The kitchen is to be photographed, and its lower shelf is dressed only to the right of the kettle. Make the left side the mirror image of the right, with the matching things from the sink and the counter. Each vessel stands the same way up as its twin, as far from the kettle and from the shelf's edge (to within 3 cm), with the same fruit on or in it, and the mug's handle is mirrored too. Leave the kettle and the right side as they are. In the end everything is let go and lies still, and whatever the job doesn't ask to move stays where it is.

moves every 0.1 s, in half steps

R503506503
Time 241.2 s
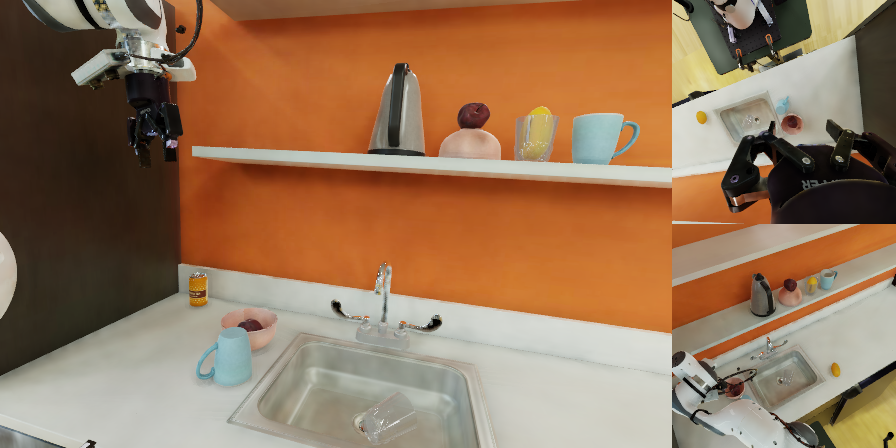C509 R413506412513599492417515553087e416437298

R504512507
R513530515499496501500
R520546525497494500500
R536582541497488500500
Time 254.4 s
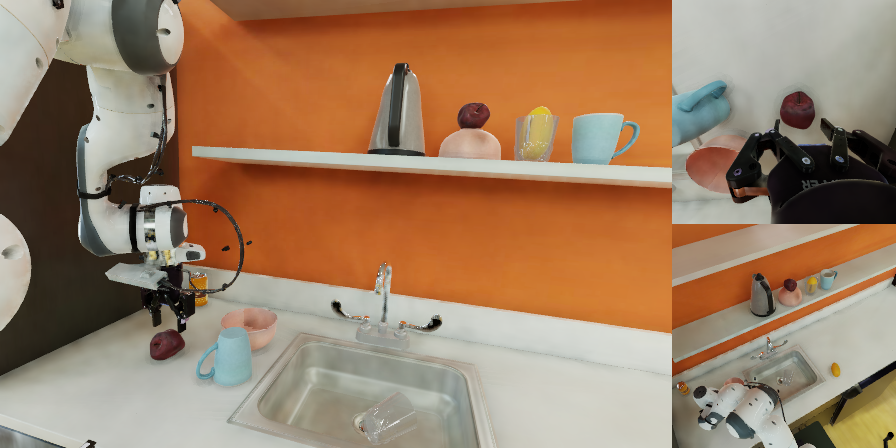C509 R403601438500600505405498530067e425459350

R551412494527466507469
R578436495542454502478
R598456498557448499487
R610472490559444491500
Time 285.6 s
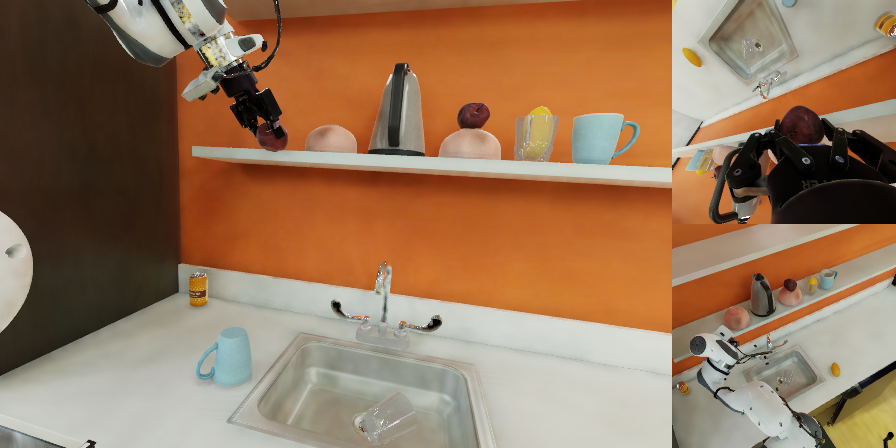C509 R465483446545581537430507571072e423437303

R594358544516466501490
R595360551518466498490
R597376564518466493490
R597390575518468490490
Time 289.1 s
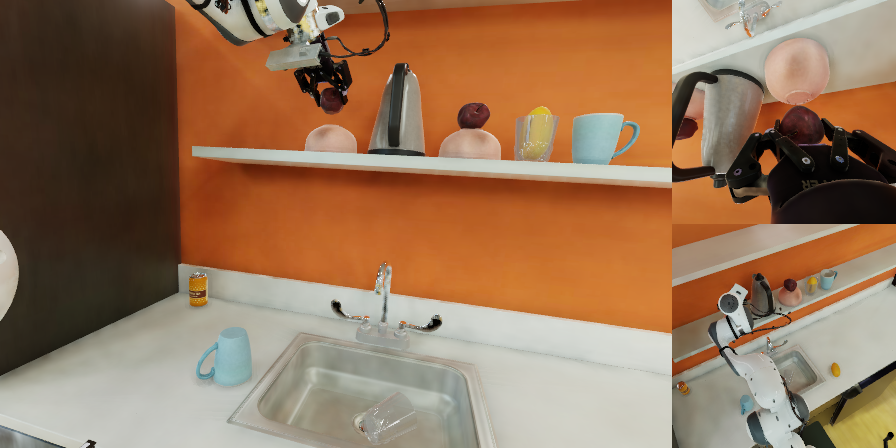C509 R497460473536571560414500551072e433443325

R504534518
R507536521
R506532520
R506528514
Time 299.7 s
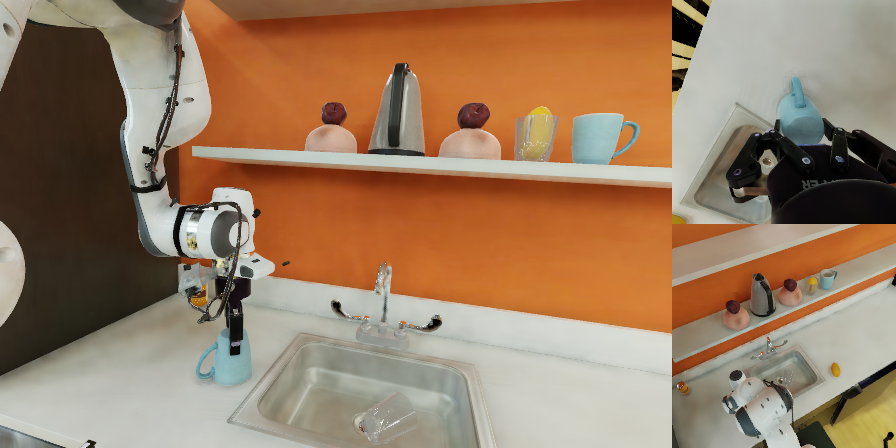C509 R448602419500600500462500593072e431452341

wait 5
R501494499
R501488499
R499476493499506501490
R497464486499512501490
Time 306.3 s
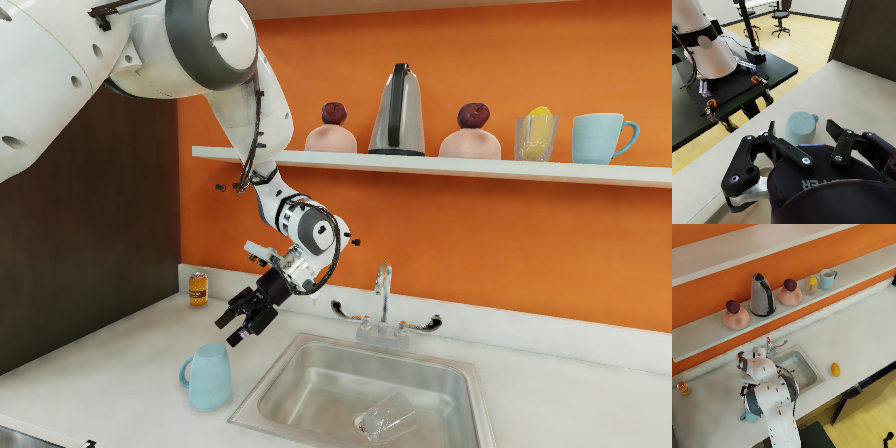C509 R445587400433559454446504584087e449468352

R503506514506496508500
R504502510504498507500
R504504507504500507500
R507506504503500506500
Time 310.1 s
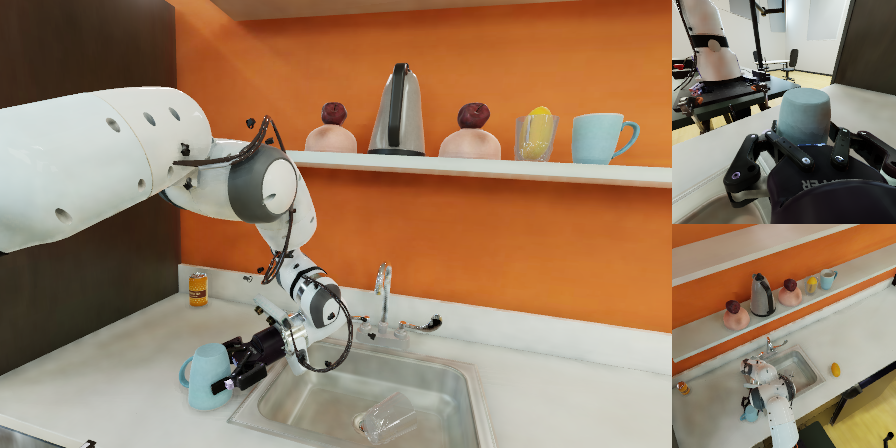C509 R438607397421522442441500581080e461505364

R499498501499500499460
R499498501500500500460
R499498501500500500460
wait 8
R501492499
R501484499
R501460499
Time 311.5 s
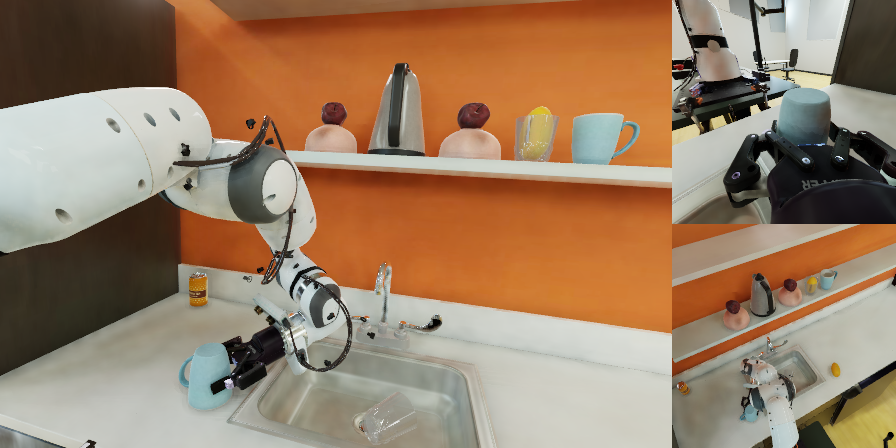C509 R438607397421522442441500581080e461505364

R501436501
R502394516516508504490
R502362530531516505490
R500336540550524509490
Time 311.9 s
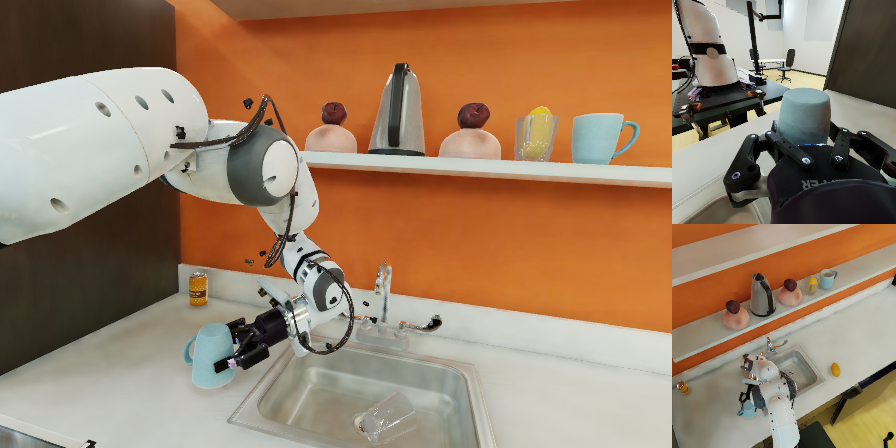C509 R438595402419524447444493583080e461497361

R503324542564528509490
R500324542576530508490
R495330540586530506490
R491336538595528503490
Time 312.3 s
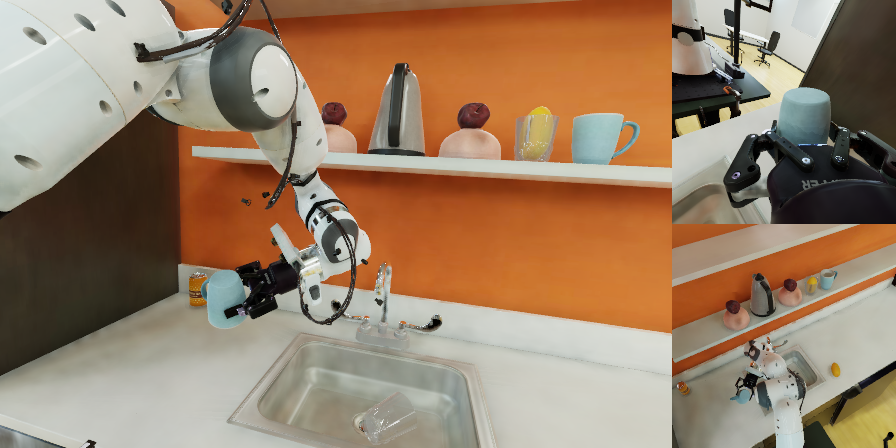C509 R441569414410534471458459581080e461474350

R489342537600526500490
R489350537603524495490
R490356535606524489490
R493362535609522483490
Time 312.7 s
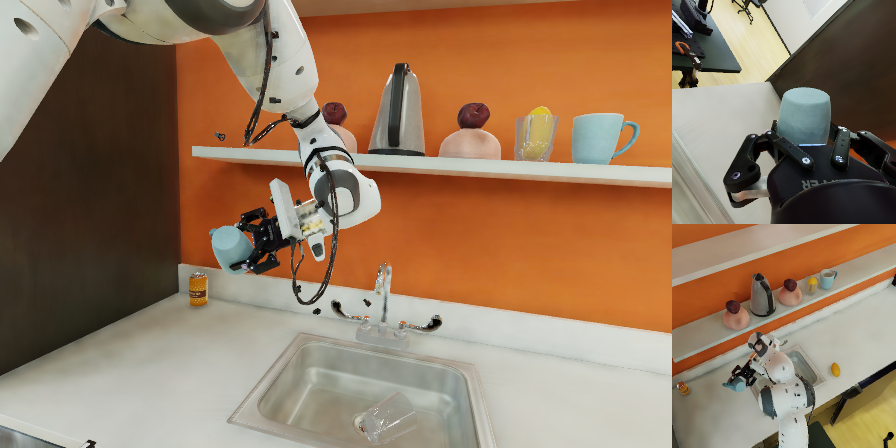C509 R441545425408540503468423556080e454455334

R493366535610520479490
R496370535610520473490
R498374534609520469490
R502378533607522462490
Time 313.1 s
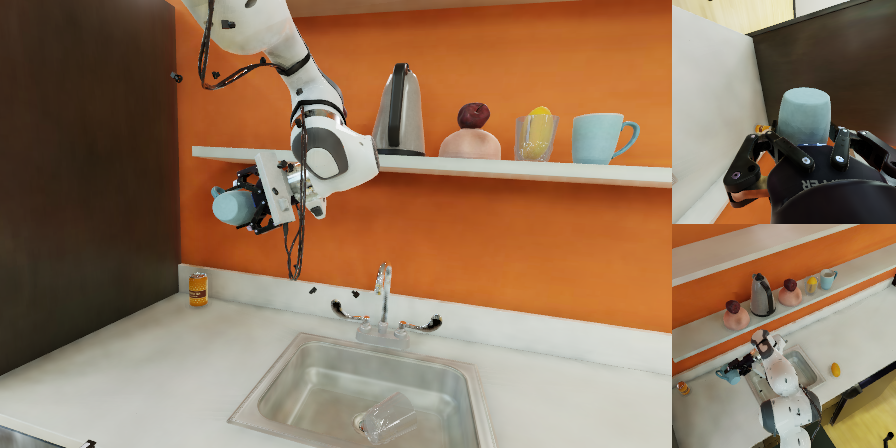C509 R441524434414537534464407511080e443444321

R505378532606522458490
R506380531603526452490
R506378531601528448490
R506378531597530444490
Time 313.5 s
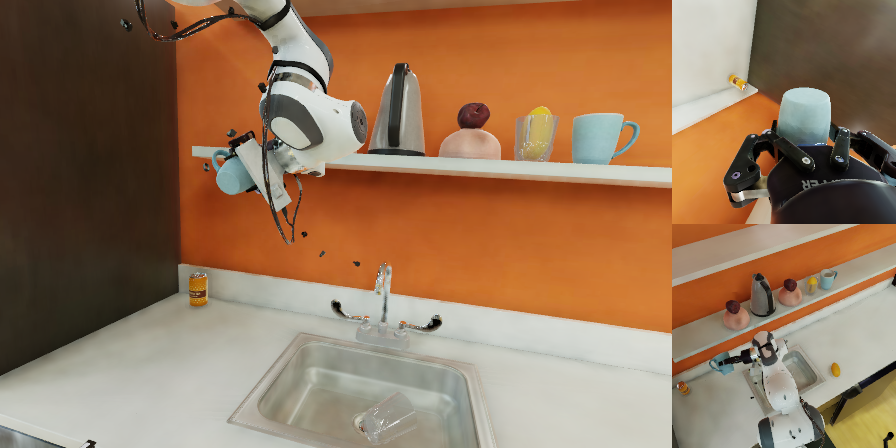C509 R442503443426527561447420471080e431439309

R506378531596534440490
R506376534590538437490
R505376535587542434490
R502376541579548434490
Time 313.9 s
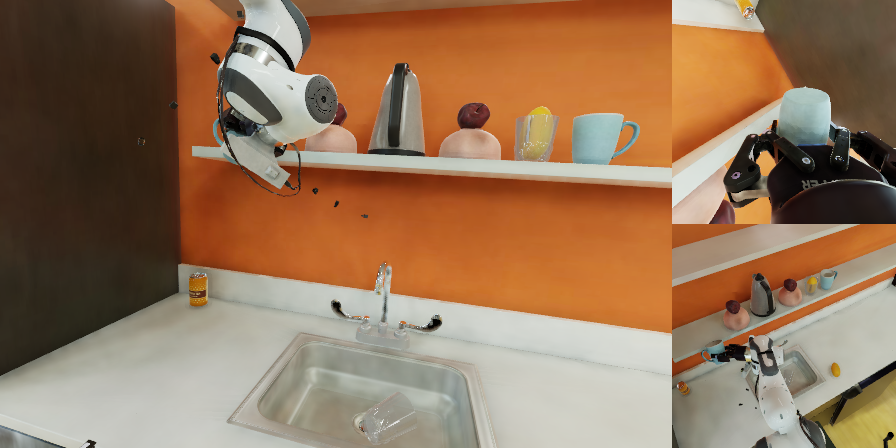C509 R442483451444510582423456453080e421437301

R499376547573552434490
R494396555557550441490
R491412564543546450490
R491440575528536463490
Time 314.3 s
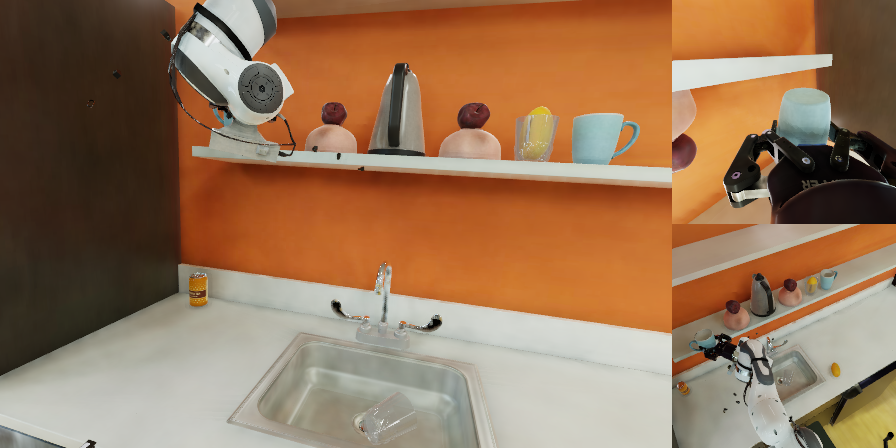C509 R439467460466494594407489465080e416437298

R491460586518528473490
R495486591510518482490
R501504593504510484490
R507514585500506489490
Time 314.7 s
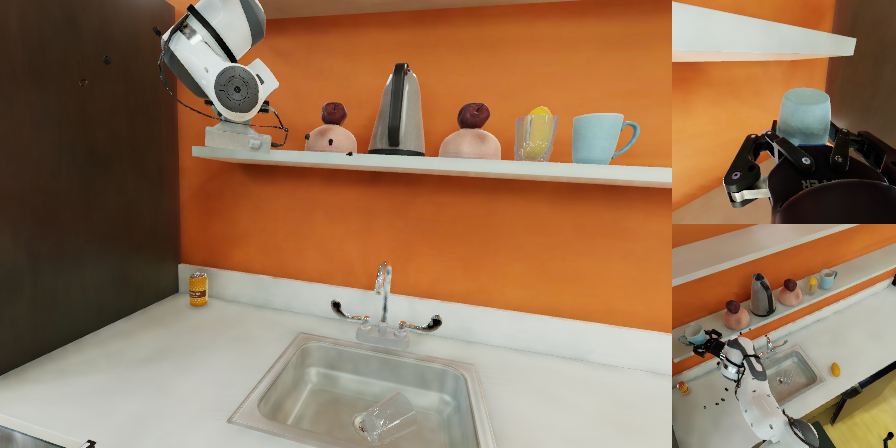C509 R434463471471491595404496471080e418437303

R511514575500506492490
R512512559500506492490
R509508545500506492490
R510504530500506489490
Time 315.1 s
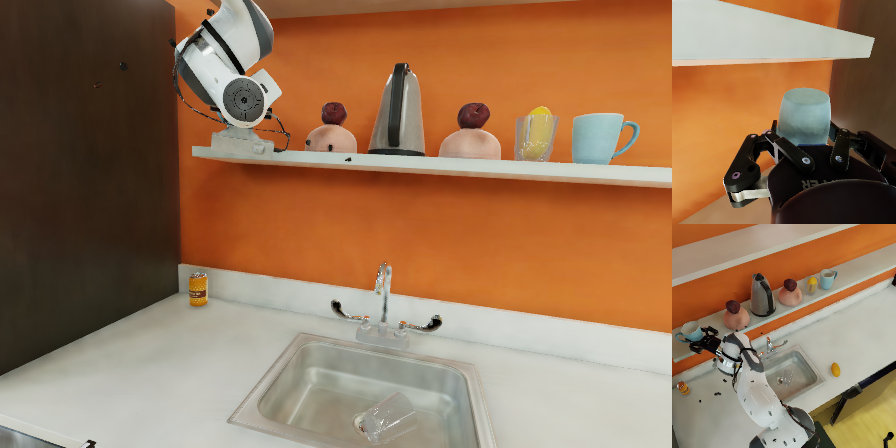C509 R434465478471491595405495470080e423438310

R510500518500506489490
R509500511500508489490
R510502507500508489490
R509502506500506489490
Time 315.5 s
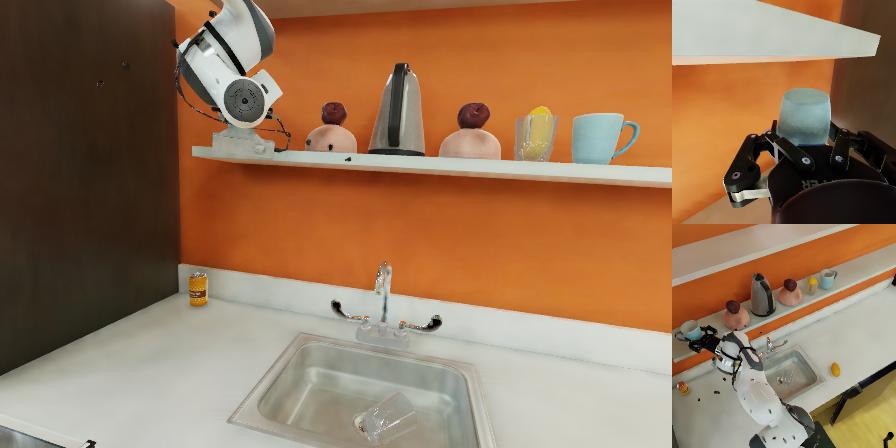C509 R435465479471491595404496471080e424438312

R509504506500506489490
R507502504500506492490
R506502503500504494490
R504500501
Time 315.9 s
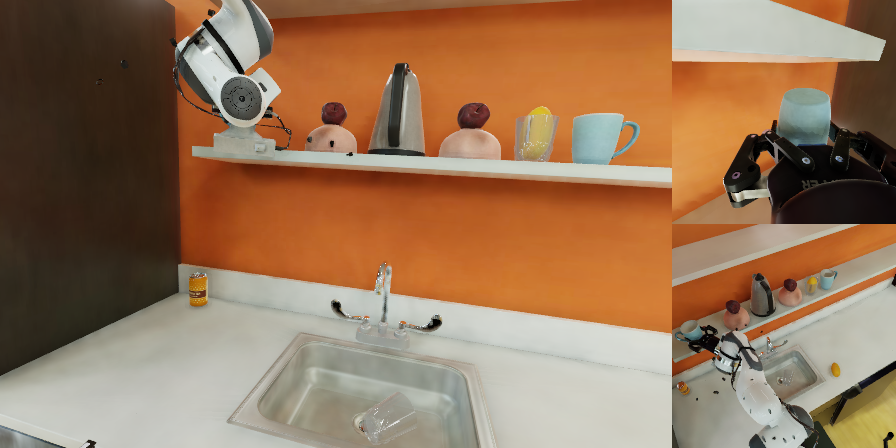C509 R435465480473492596404500473080e424438312

hold
hold
hold
hold
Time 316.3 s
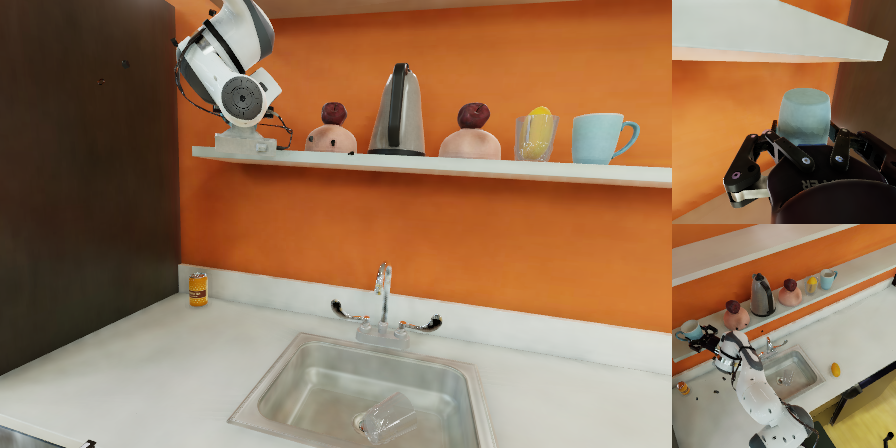C509 R436465480474492596404500473080e424438312

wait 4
R499502504
R497504509
R493510518
R490516530
R491524538
R491530541
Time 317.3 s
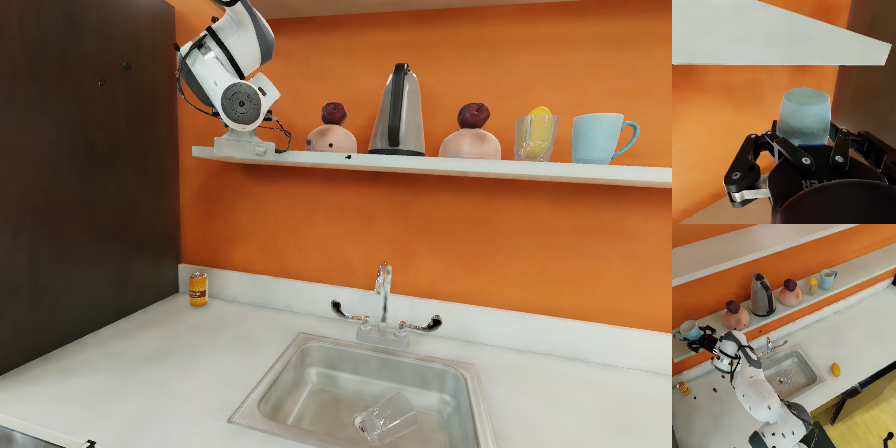C509 R434467483473492596404500473080e426439315

R493532538
R493532533
R495526526
R495520520
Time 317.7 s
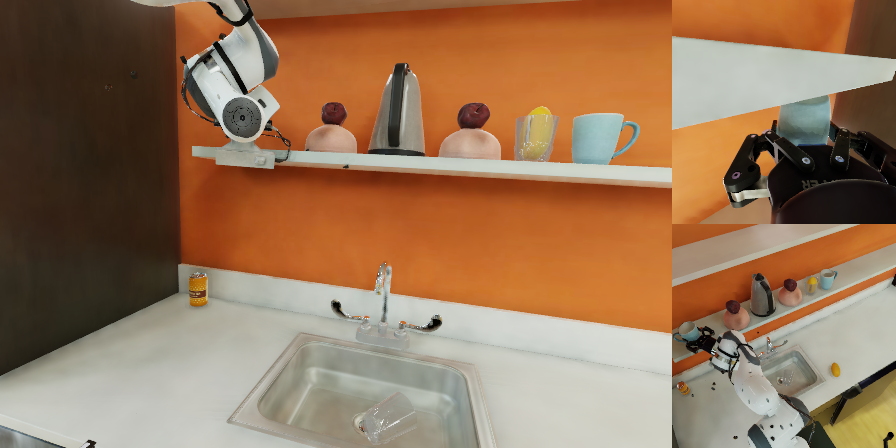C509 R434472487473492596404499473080e429441319

R496512513
R496508510
R497502506
R496498504
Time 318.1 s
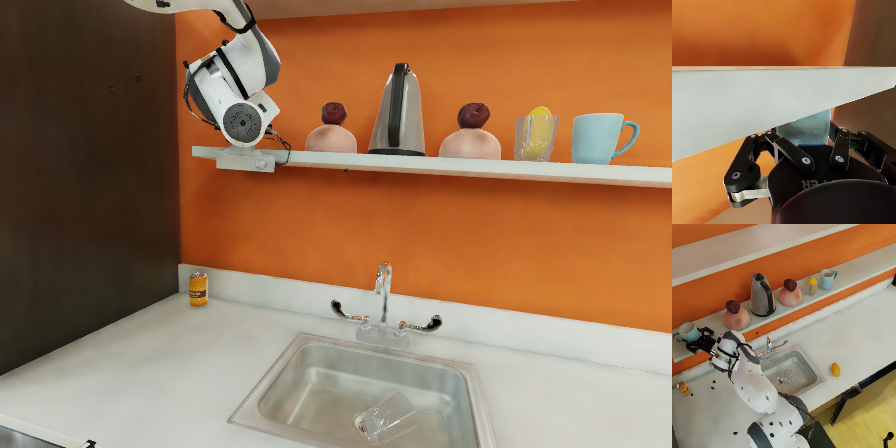C509 R434474489474492596404499473080e429441321

R496496501
R496496501
R496498501
hold
R499500501500500500514
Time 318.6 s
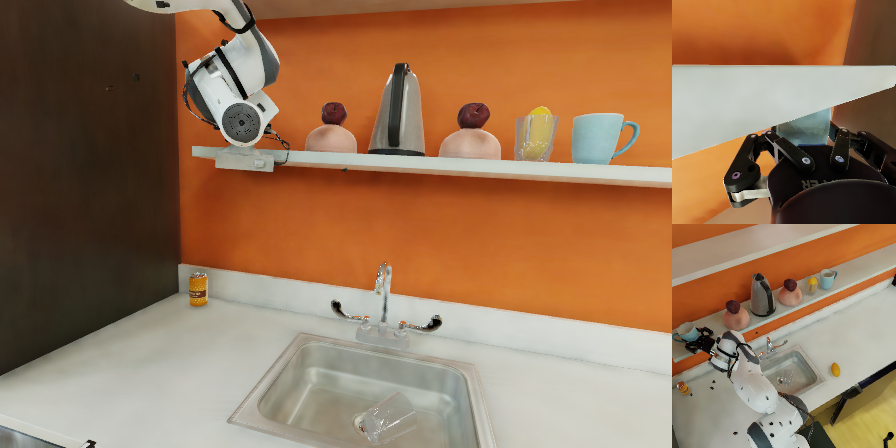C509 R433474489473492596404500473080e429441321

R503500500500500500508
R504500501500500500508
R504502499
R503510497
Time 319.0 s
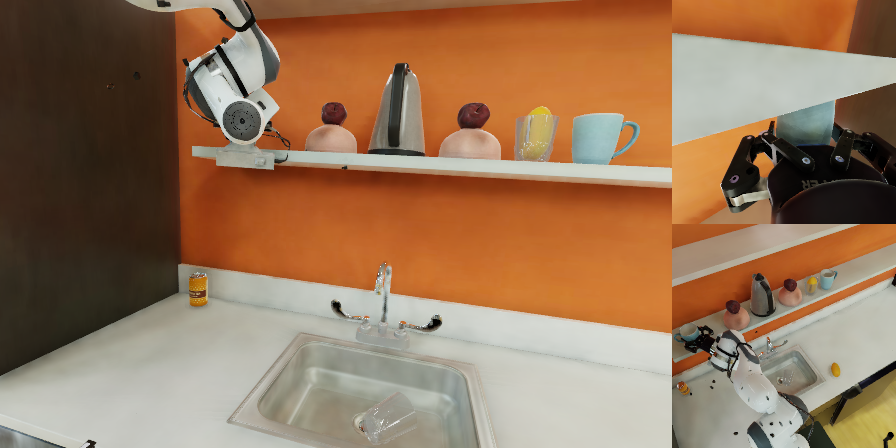C509 R433472489473491596404500473087e430441321

R500514497
R500514497
R499512496
R499508496
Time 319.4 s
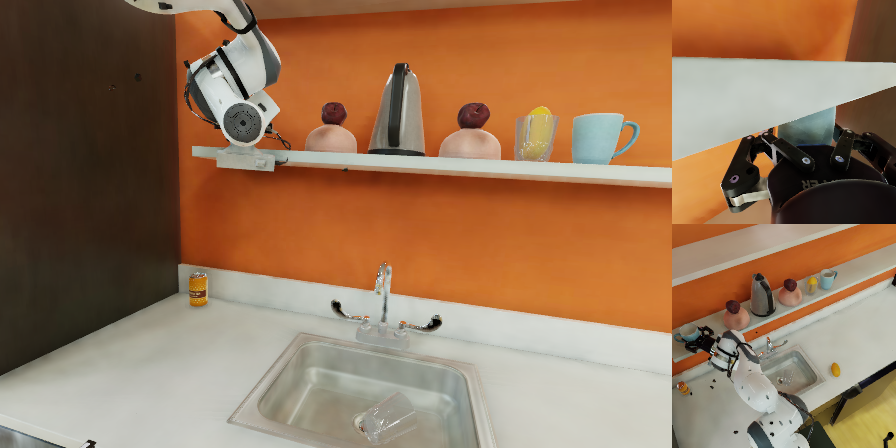C509 R433473490474491596404499473087e430442322

R499504496
R499502496
R499500496
R499500496
R499500496
R499498496
R499498496
R499498496
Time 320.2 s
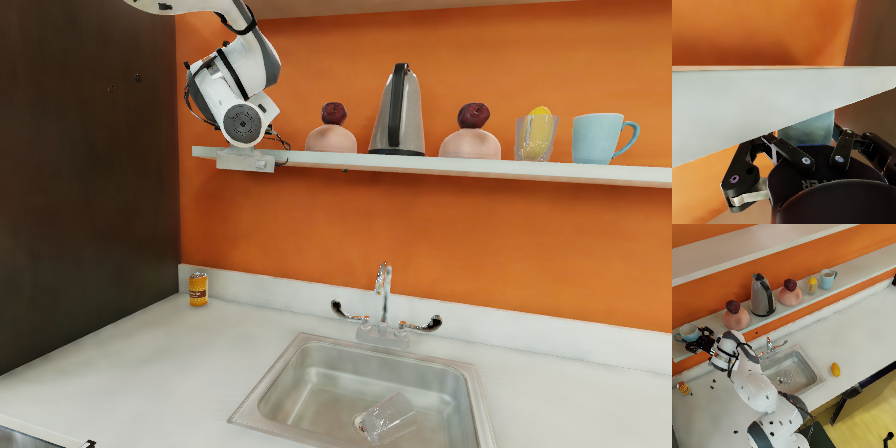C509 R433474489473492596404500473087e430442322

R499498496
hold
R501498490
R504496484
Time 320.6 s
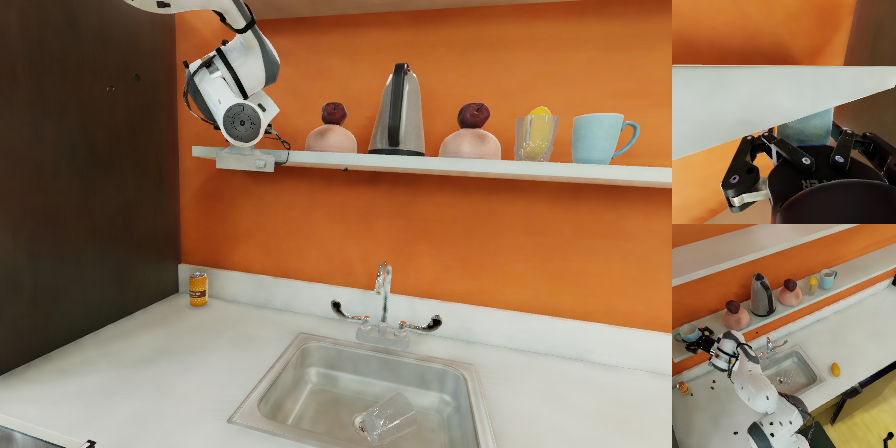C509 R433474489473492596404500473087e430441321

R511494463
R515490442
R523484405
R530480372
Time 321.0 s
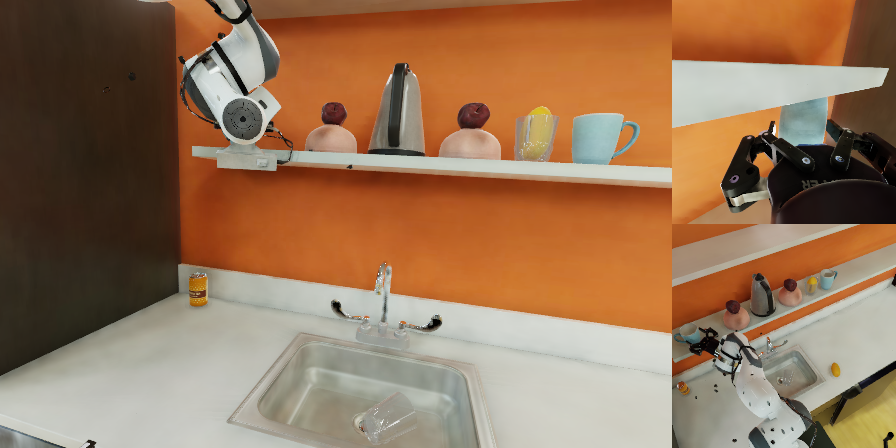C509 R436473481474493596403502474087e426439315

R542492354494496506500
R552504347490492507500
R564530352479488516500
R572552361469484523500
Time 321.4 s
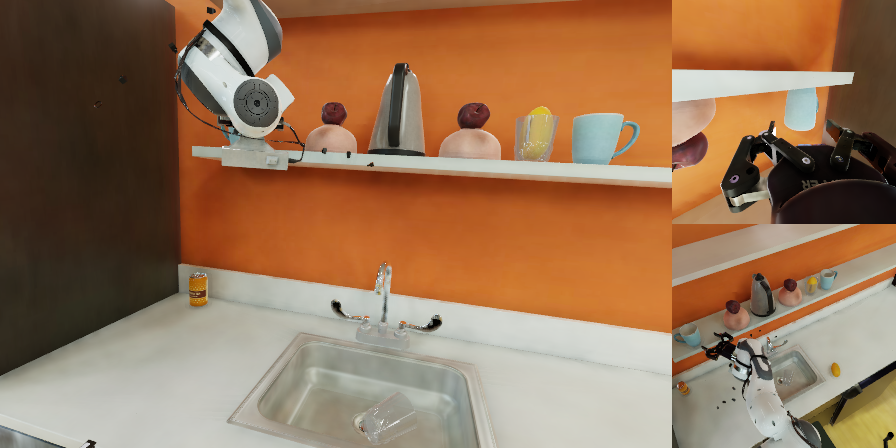C509 R446476461471500596404499471087e418437301

R579578379458486537500
R584596397448488547500
R585610418440492556500
R586618435436496560500
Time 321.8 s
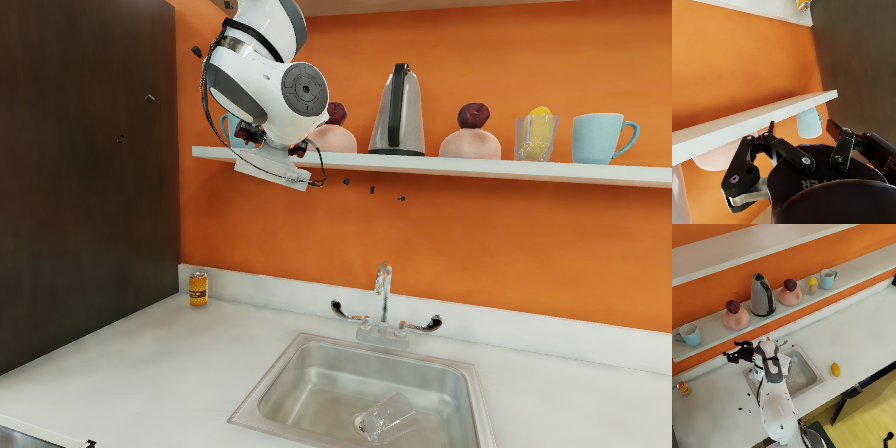C509 R460492444465520592408472471087e418436296

R589624452434502559500
R590630465431504559500
R593634476431508556500
R599632485431512553500
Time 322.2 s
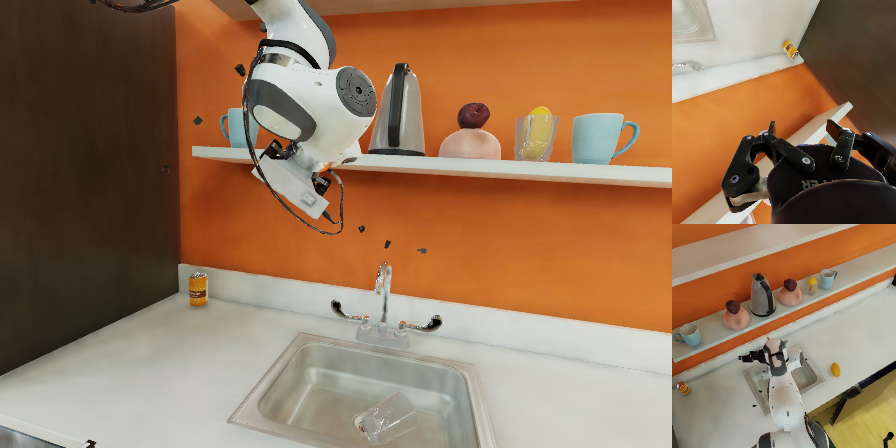C509 R473513434460543581419442491087e425437301

R603632492433516546500
R605634496433518543500
R606636497434520536500
R606638497434522533500
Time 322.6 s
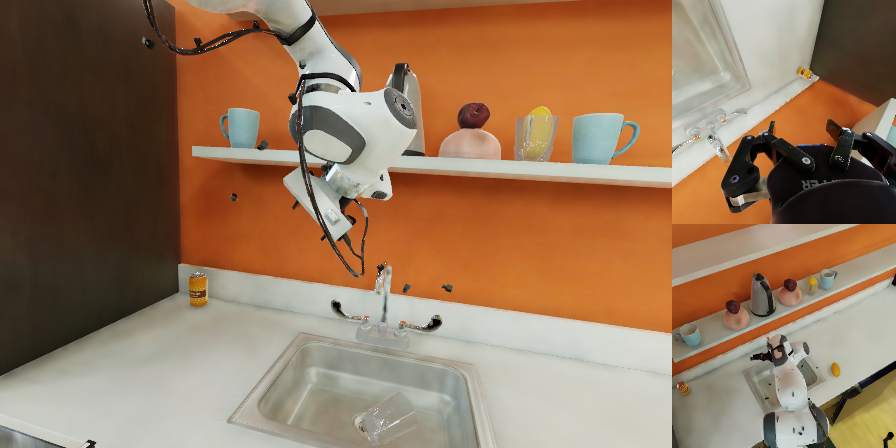C509 R487534428458562566431431522087e438440310

R607640499437524528500
R607644499438524523500
R609646500441526515500
R609650500441526509500
